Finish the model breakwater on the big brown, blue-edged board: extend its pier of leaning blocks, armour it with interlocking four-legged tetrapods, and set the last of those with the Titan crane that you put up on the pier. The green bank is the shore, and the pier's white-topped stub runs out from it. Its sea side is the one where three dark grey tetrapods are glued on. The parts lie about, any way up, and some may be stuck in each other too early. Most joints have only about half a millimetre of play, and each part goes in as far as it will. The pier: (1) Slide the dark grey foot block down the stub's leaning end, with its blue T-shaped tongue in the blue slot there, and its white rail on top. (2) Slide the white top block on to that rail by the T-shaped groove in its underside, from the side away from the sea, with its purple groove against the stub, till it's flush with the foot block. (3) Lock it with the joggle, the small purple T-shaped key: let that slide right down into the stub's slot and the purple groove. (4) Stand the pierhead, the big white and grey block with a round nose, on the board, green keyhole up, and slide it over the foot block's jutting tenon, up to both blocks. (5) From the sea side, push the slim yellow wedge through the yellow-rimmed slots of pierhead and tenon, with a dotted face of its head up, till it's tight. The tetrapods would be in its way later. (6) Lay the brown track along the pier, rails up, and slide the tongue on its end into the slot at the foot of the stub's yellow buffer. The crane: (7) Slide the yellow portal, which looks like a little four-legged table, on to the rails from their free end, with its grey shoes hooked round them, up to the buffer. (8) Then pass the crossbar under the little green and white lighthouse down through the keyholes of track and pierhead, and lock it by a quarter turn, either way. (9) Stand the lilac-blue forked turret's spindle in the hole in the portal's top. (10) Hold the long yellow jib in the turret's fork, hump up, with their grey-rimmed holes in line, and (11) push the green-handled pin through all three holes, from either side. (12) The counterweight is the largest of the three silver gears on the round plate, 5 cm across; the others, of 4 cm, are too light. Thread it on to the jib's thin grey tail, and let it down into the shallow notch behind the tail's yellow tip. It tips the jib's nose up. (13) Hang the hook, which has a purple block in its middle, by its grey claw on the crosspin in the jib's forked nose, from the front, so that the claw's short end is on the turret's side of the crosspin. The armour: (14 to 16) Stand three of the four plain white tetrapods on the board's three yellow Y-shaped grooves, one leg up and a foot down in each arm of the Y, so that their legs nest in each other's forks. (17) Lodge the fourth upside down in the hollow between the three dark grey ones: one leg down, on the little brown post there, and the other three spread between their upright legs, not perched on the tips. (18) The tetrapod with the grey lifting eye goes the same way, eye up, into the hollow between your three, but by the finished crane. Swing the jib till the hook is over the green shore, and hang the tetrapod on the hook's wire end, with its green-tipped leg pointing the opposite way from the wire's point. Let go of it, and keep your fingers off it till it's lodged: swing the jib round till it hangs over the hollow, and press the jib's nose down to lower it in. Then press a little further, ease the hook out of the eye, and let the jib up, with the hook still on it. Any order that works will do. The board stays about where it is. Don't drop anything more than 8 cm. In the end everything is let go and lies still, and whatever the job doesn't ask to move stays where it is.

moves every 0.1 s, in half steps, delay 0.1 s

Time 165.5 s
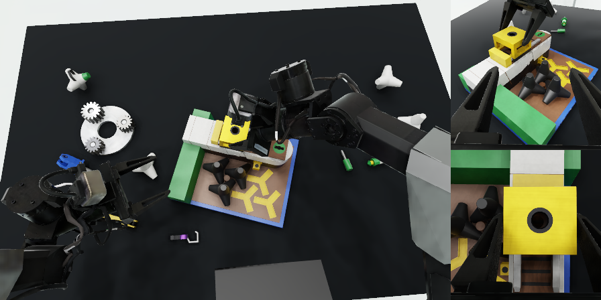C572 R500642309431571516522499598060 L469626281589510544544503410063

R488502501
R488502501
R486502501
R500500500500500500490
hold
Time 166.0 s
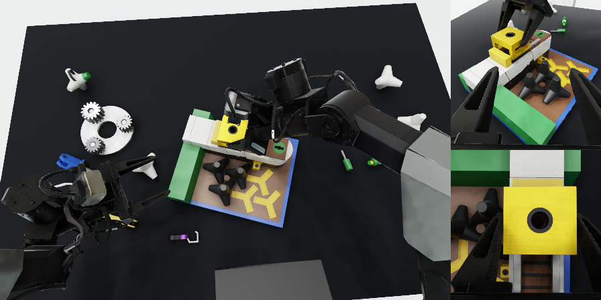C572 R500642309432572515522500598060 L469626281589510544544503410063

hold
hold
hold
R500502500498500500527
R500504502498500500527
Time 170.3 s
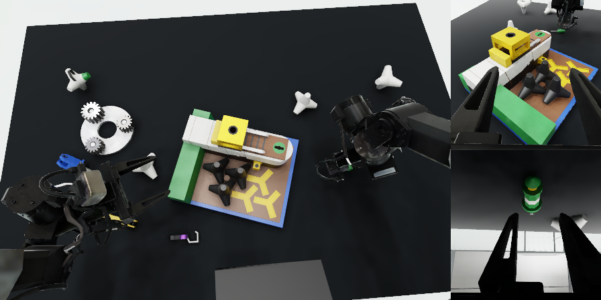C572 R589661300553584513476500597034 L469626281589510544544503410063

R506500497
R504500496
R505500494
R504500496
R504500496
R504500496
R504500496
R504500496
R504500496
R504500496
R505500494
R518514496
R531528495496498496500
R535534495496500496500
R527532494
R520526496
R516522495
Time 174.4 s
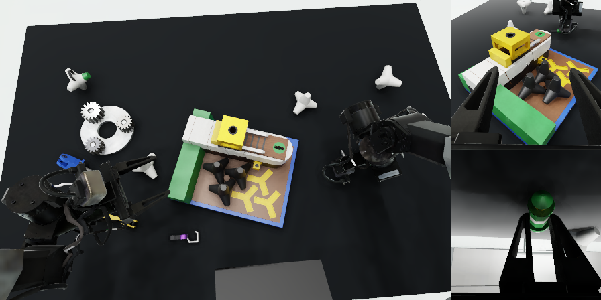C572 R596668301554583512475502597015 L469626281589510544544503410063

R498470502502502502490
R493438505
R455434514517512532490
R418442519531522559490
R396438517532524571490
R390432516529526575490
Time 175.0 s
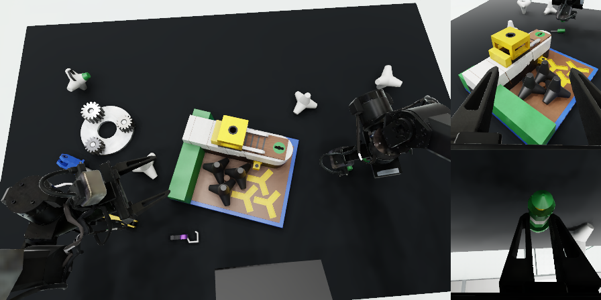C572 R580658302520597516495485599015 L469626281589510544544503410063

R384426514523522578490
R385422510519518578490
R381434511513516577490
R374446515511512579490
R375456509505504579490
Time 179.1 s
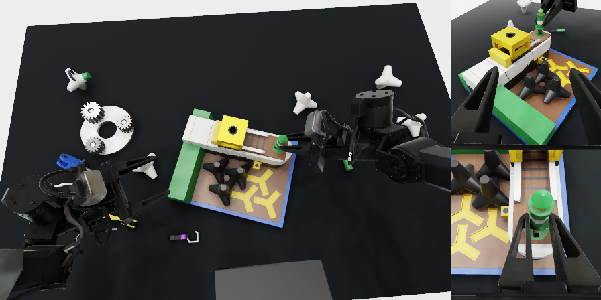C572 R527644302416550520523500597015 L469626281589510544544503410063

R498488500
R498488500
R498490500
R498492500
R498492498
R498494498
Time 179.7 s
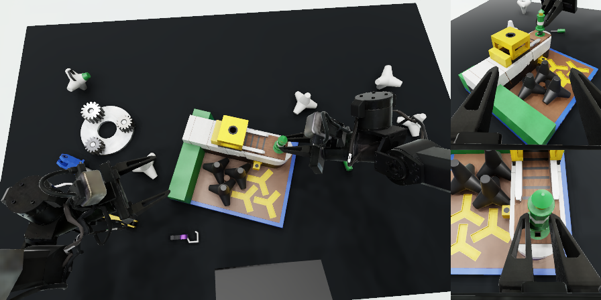C572 R527644302416550520523501597015 L469626281589510544544503410063

R500494498
R500494500
R498492500
R498492500
R498492500
R500494500
R500494500
R498492500
R498492500
R498492500
R500492500
R500494500
R498492500
R498492500
R500492500
R500494500
R498492500
R500492500
R504494500500500498490
R502494502
R502492504
R500490504
R500492502
R500492502
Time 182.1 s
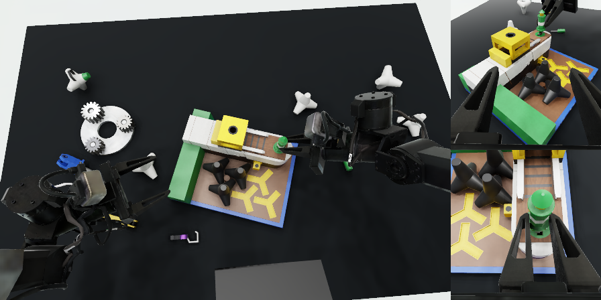C572 R527644302416550520523501597015 L469626281589510544544503410063

R500492502
R500492502
R500492502
R500494502
R500496502
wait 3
R502502500
R502504502
R502504500
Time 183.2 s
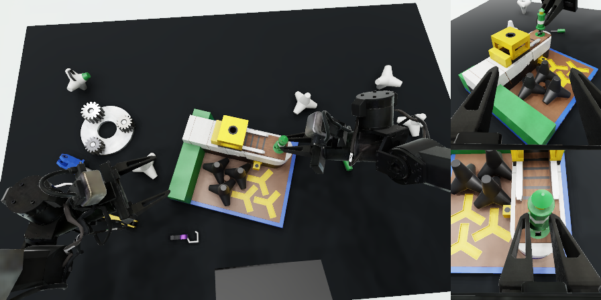C572 R527643302416550520523500597015 L469626281589510544544503410063

R502504500
R502504500
R502506500
R502504500
R502504500
R500504500
hold
R500504500
R500506500500498502490
R500508500
R502512500
R502512498
R500512498
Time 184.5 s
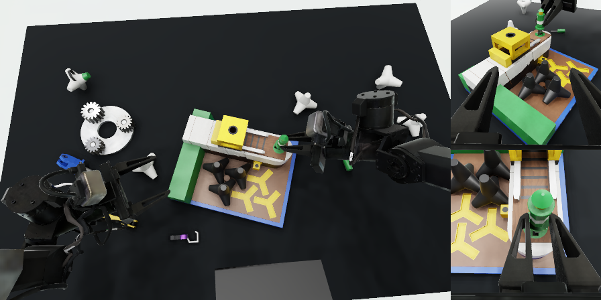C572 R527643303415549520523499597015 L469626281589510544544503410063

R500512496
R500516496
R500518496
R500522496
R502526496
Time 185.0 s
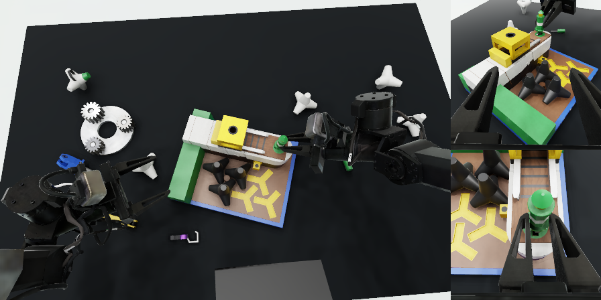C572 R527644303415548520523499597015 L469626281589510544544503410063

R502526496
R500500500500500500490
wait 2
R500504498
R502498496496502498490
R503490492492504495490
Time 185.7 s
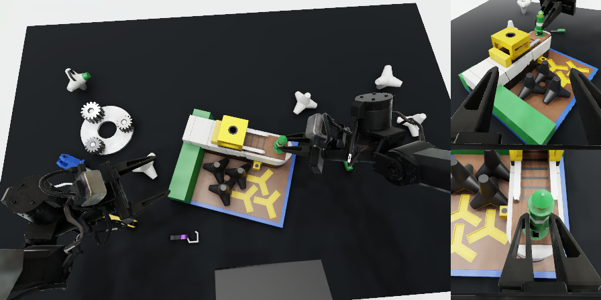C572 R527644303414547520522498597015 L469626281589510544544503410063

R503492492494504495490
R500492498
R498494498
R498496498
R498498498
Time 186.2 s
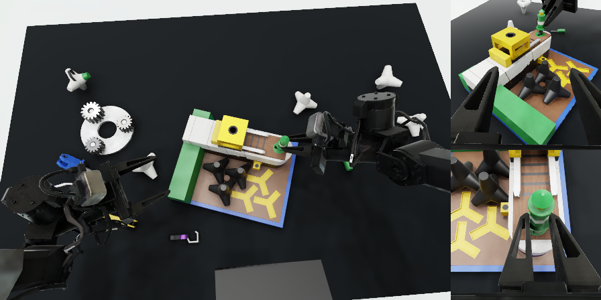C572 R528644302416550521525500597015 L469626281589510544544503410063

R498498498
R496498498
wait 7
R500498500500498500490
R500500502
R500500502
hold
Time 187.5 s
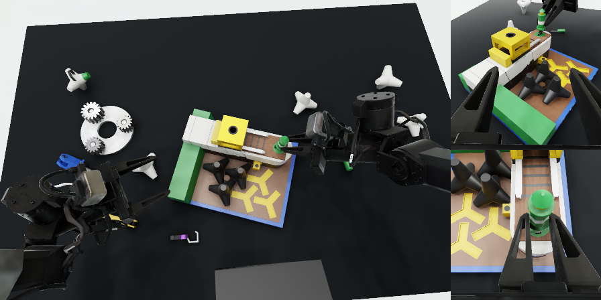C572 R528643302416550521524501597015 L469626281589510544544503410063

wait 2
R500504502500496500490
R500506502
R500508502
R500510500
R500512500
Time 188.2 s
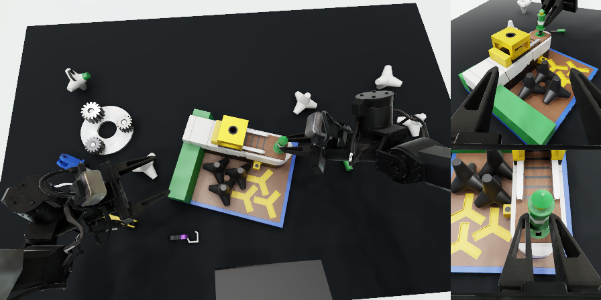C572 R527643302415550519522501597015 L469626281589510544544503410063

R500512500
R500514500
R500516500
R502520498
R502524498
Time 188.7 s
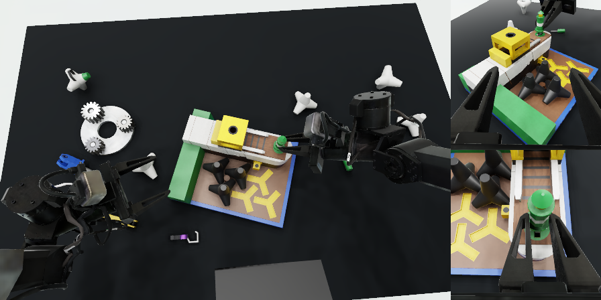C572 R526644303415548520522499598015 L469626281589510544544503410063

R504524498
R504528496
R504534496
R500500500500500500490
hold
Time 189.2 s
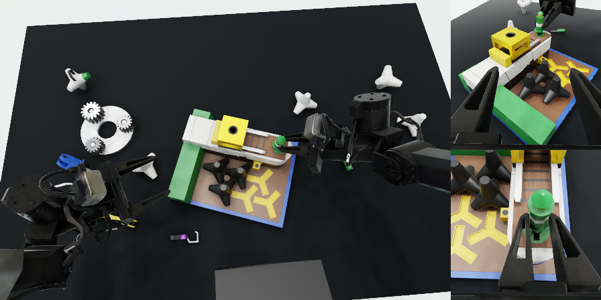C572 R526644303414547520521498598015 L469626281589510544544503410063

R500504500
R502506500
R502506500
R506498499496504496490
R512490497495506493490
R510492497494506495490
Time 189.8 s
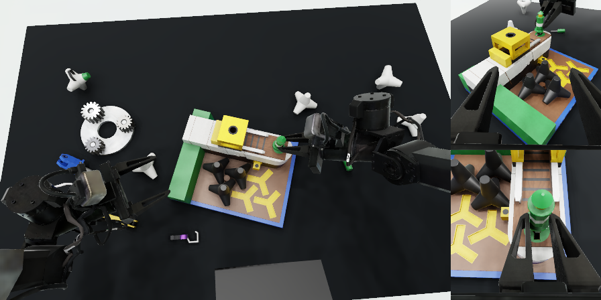C572 R527644302415549520523500597015 L469626281589510544544503410063

R504492500
R502496502
R502500502
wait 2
R504500504502498498490
R504500504
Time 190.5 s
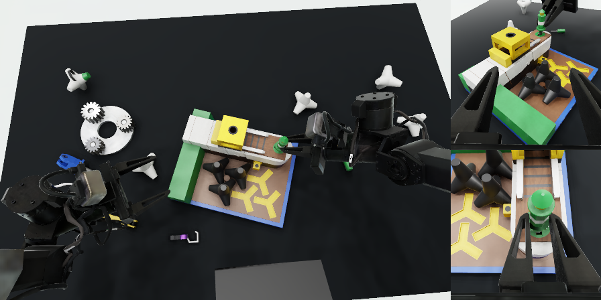C572 R527643302416550520523500597015 L469626281589510544544503410063

hold
hold
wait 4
R500504500498502502490
R500506498
R498508498
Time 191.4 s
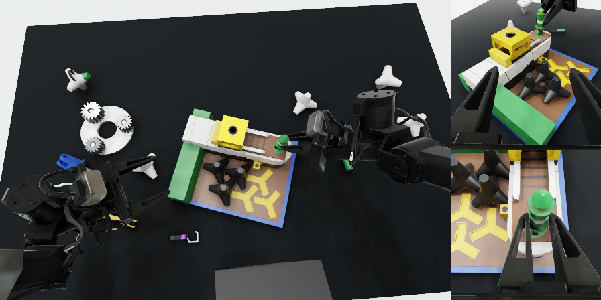C572 R528643303416549521524499597015 L469626281589510544544503410063

R498510496
R500510496
R500510496
R500510496
R498510496
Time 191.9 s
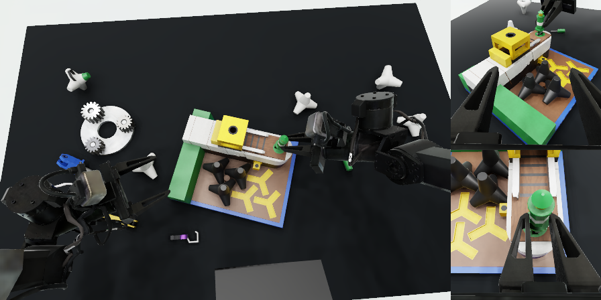C572 R528644303416549521524499597015 L469626281589510544544503410063

R500514496
R500520496
R501524494
R501528494
R500500500500500500490
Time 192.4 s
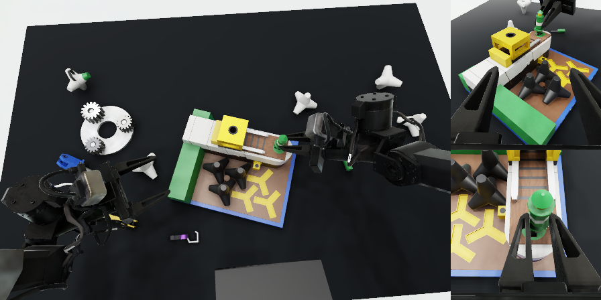C572 R527644303414547522523497597015 L469626281589510544544503410063

hold
hold
R500504498
R501496494496500498490
R503488488492502495490
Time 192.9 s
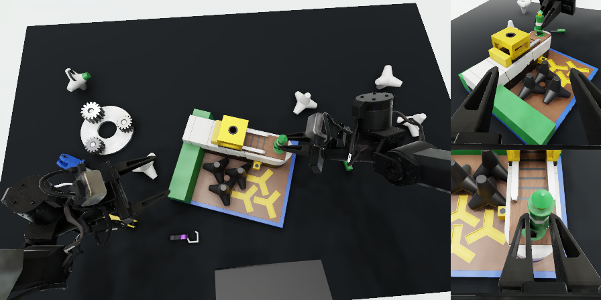C572 R527644303415548521523499597015 L469626281589510544544503410063

R501490490494502497490
R500492496
R496494498
R496494498
R496494498
R496494498
R496494498
R496494498
R498496498
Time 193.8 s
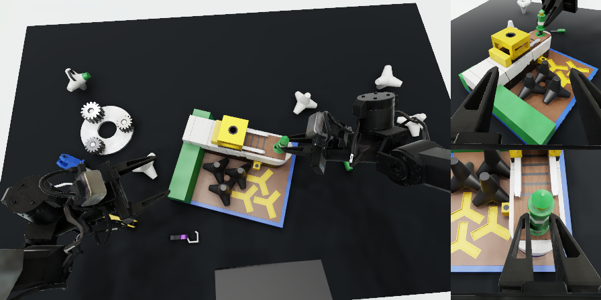C572 R528644302416550521524501597015 L469626281589510544544503410063

hold
hold
hold
R498496500
hold
hold
hold
R498500500500498500490
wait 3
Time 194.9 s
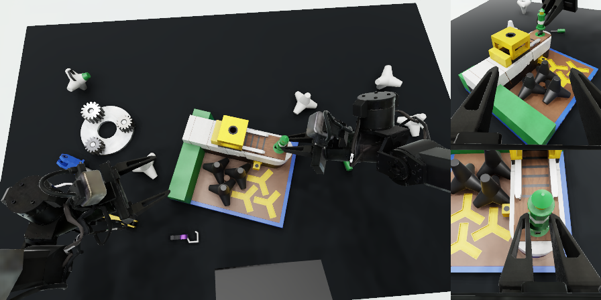C572 R528643302416550521524501597015 L469626281589510544544503410063

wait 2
R500504500502498500490
R498506500
R500508500
R500510500
R500510500
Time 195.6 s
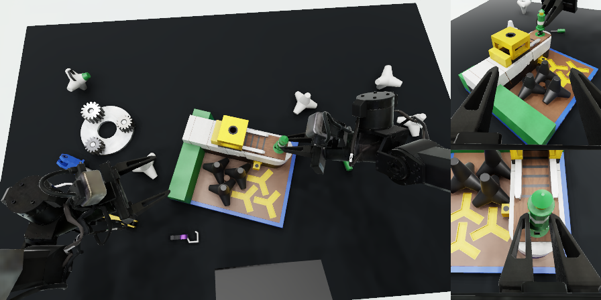C572 R527644302416549520523500597015 L469626281589510544544503410063

R500512500
R500514498
R500516498
R502520496
R502526496
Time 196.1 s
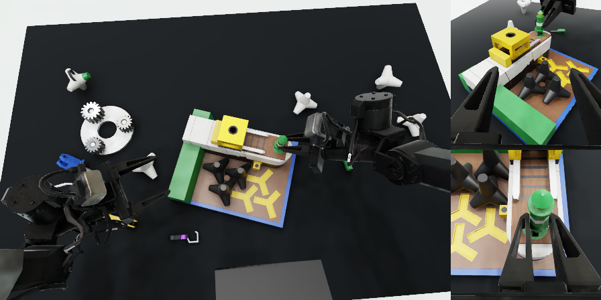C572 R527644303415548521523499597015 L469626281589510544544503410063

R502524496
R500500500500500500490
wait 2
R502504500
R502502500496502498490
R504498500492504495490
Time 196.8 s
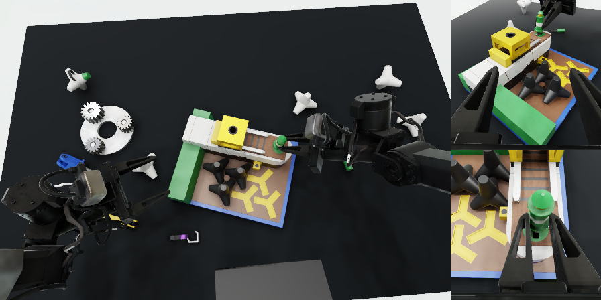C572 R527644303414547521523498597015 L469626281589510544544503410063

R506498499494504495490
R506500497
R506500497
R506500497
R506500499
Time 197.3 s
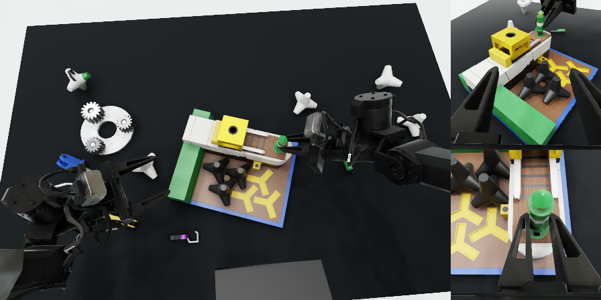C572 R527644302416550520524500597015 L469626281589510544544503410063

hold
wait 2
R504498500500504500490
R506498501
R504500500
R502502500
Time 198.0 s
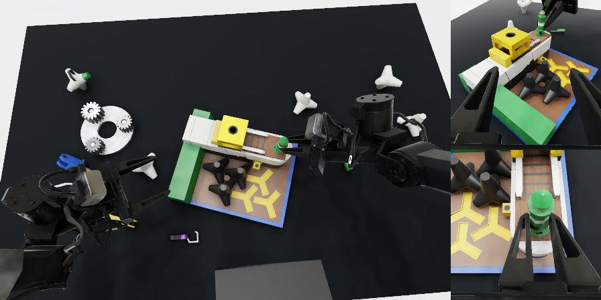C572 R528644302416550521525501597015 L469626281589510544544503410063

hold
hold
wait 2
R502502502500502498490
R502504504
R500504502
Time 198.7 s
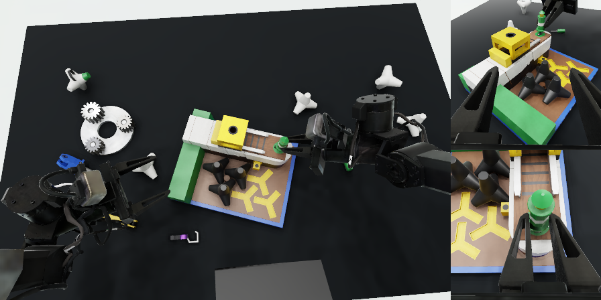C572 R528644302416550522525500597015 L469626281589510544544503410063

R500506502
R500504502
R500504502
R500504500
R500504502
R500504502
hold
R500504500
R500504500
hold
R500504500
R500504502
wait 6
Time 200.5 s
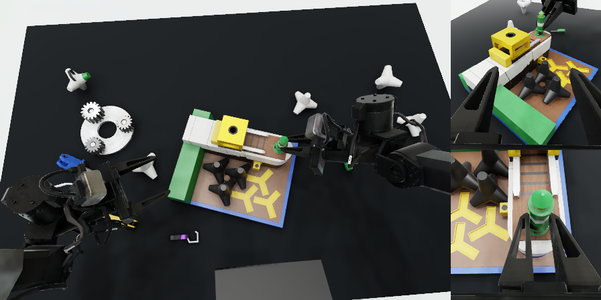C572 R528645302416550522525500597015 L469626281589510544544503410063

hold
R500504500
R500506498498500500490
R500512498
R500514500
R500516498
R500512500
R500506500
R500512498
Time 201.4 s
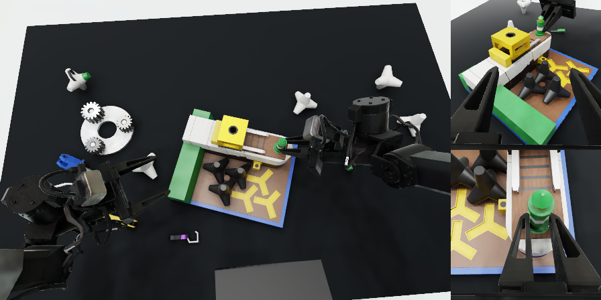C572 R528647303416550522525501597015 L469626281589510544544503410063

R500518498
R500500500
R500500500500500500490
hold
hold
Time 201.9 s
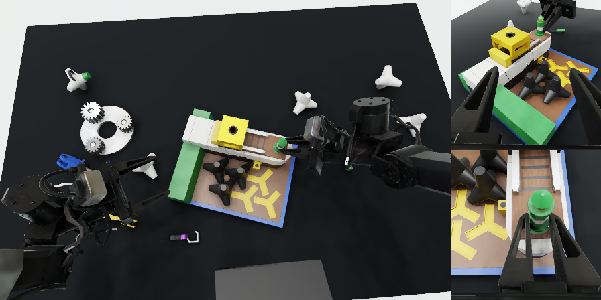C572 R528647302416549522525500597015 L469626281589510544544503410063

hold
R500502500500514500490
R498502500500530500490
R500502498502538498490
R500502498504536498490
R500502498504536498490
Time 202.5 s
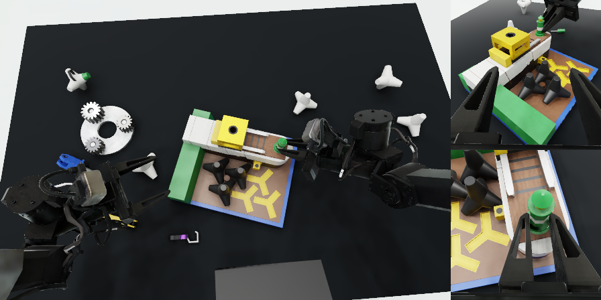C572 R528647303424549544550501586015 L469626281589510544544503410063

R500502498502536498490
R498502498500536500490
R500502498500536500490
R498504498500536498490
R498504498500536498490
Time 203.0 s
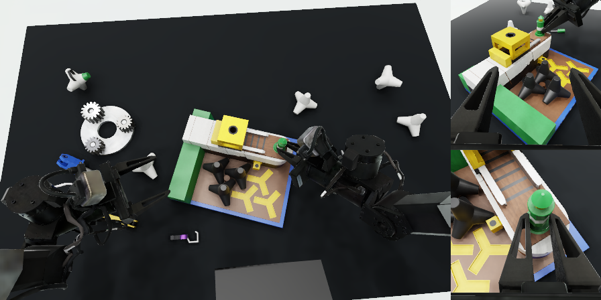C572 R528647303441549564574501567015 L469626281589510544544503410063

R498504498500534500490
R498504498500534500490
R498504500500534500490
R498502500500534500490
R498504500500536500490
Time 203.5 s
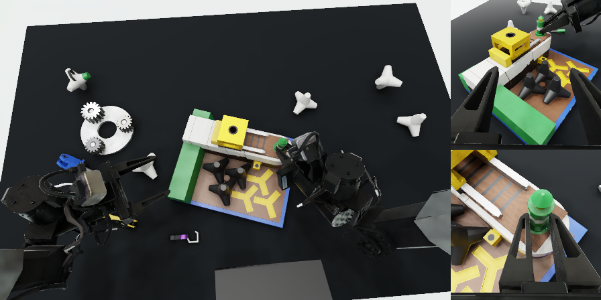C572 R528647303465549580592501539015 L469626281589510544544503410063

R498504500500536498490
R498504500500534498490
R498502500500534500490
R498504500500536500490
R498504500498536498490
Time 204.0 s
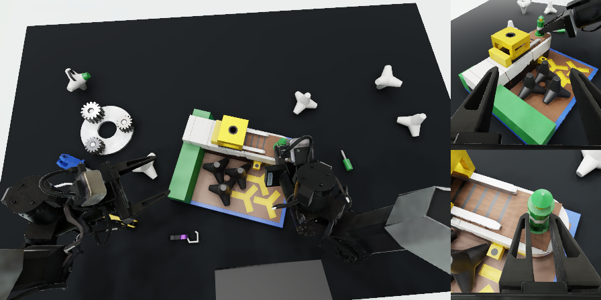C572 R528647303493549587600502507015 L469626281589510544544503410063

R498504500498534498490
R498502502498534498490
R498502502500536498490
R498502502500536498490
R498502502498520498490
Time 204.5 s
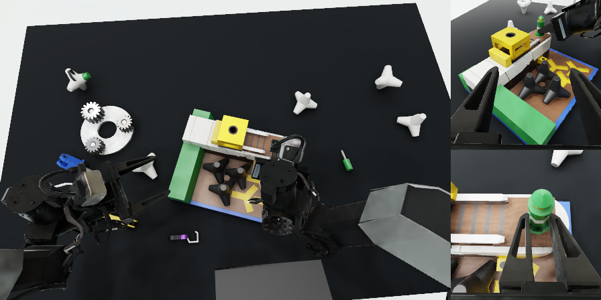C572 R528647303522549584596503473015 L469626281589510544544503410063

R496502502
hold
hold
hold
hold
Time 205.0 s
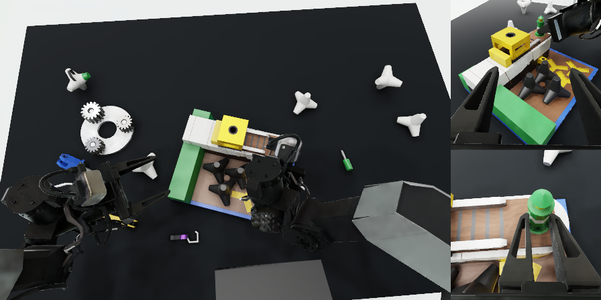C572 R528647303525549583596501470016 L469626281589510544544503410063

R500502500500500500514
R502500500500500500511
R502500500500500500508
R500494500
R490474477
R482454454500498500500
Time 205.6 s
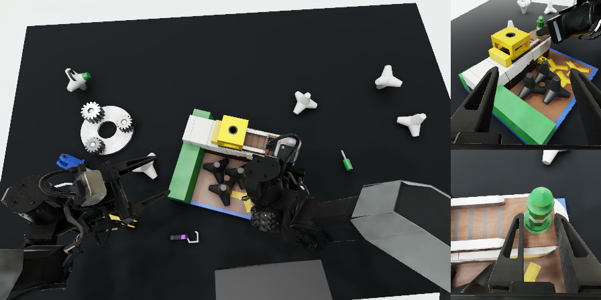C572 R528648302527550583595499469025 L469626281589510544544503410063

R493422489493488485500
R510396541488482473500
R544374572489484471500
R560370574487482469500
R583398580483478460506
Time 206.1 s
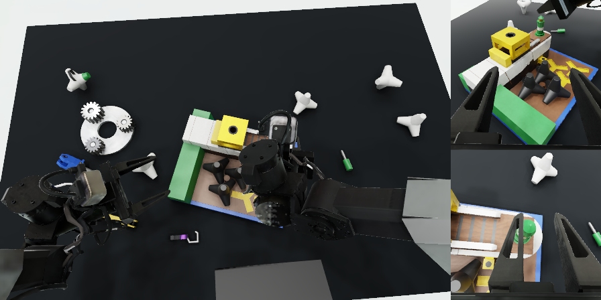C572 R532628307527553580594469488025 L469626281589510544544503410063

R599428585478474454506
R615466587476472450506
R615488583477468448500
R622498575479466446500
R624500571481466446500
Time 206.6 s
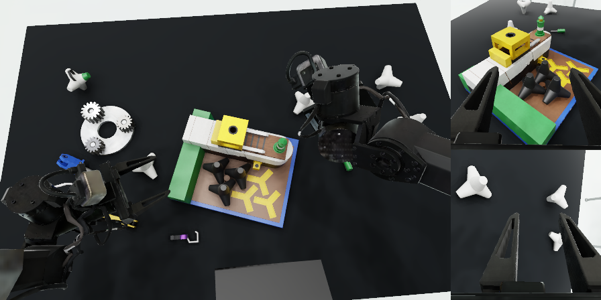C572 R558624328530558576564429529033 L469626281589510544544503410063

R615524563484470450505
R602556553484470454505
R587592536483474460505
R580614525485480465500
R573610515485482470500
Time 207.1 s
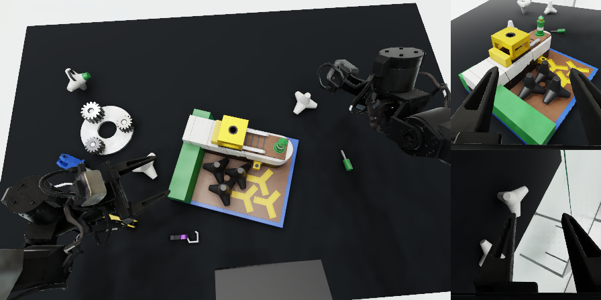C572 R585640341533555577519417552040 L469626281589510544544503410063

R570598506486484475500
R551570513491490483500
R534550521497494492500
R516532524
R510516521
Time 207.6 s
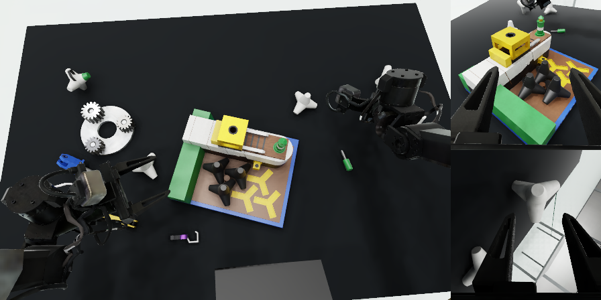C572 R595655344534556575506419558040 L469626281589510544544503410063

R501504514
R499496508
R498494504
R498492504
R498492504
R498492504
R498494502
